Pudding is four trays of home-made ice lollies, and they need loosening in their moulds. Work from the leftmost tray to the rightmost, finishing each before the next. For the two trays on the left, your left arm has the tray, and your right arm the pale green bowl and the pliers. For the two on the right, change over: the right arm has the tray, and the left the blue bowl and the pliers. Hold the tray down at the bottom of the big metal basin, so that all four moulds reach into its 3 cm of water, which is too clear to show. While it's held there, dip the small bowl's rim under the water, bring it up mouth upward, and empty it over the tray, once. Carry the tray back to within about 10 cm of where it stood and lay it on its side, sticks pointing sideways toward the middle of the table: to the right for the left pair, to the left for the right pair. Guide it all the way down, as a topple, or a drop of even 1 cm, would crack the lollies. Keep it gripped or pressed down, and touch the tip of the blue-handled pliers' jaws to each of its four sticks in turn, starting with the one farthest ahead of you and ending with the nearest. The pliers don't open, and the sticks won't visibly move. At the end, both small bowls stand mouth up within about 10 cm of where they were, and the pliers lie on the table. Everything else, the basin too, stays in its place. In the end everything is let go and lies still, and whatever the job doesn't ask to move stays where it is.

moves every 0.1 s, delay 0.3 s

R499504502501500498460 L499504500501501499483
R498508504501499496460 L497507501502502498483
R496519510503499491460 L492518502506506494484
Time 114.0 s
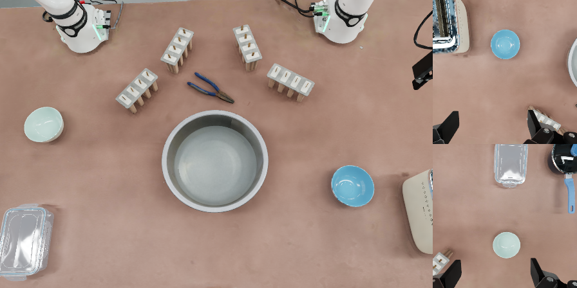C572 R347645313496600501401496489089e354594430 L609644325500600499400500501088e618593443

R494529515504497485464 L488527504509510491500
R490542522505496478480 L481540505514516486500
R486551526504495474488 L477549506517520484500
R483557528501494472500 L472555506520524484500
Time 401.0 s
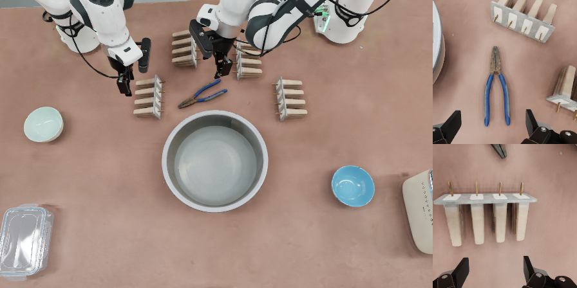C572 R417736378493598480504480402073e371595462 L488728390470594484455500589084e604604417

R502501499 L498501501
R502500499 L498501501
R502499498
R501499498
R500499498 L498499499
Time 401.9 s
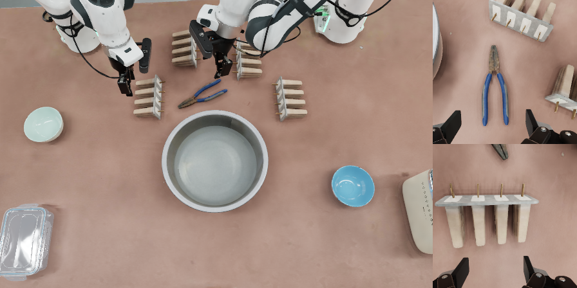C572 R417737378494598481503481402073e371594461 L488728391470594486455499589084e604604416

hold
hold
hold
hold
hold
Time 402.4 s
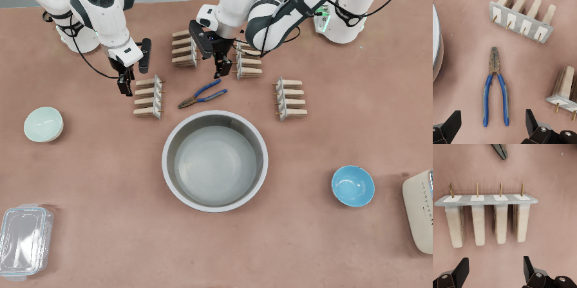C572 R417737378494598481503481402073e371594461 L488728391470594485455499589084e604604416

hold
hold
hold
hold
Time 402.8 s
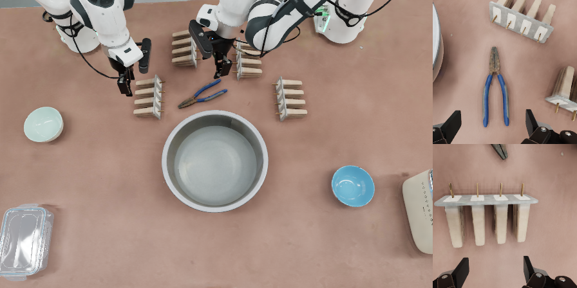C572 R417737378494598481503481402073e371594461 L488728391470594485455499589084e604604416

hold
hold
hold
hold
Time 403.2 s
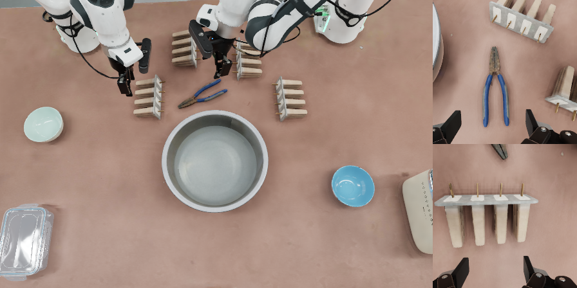C572 R417737378494598481503481402073e371594461 L488728391470594485455500589084e604604416

done
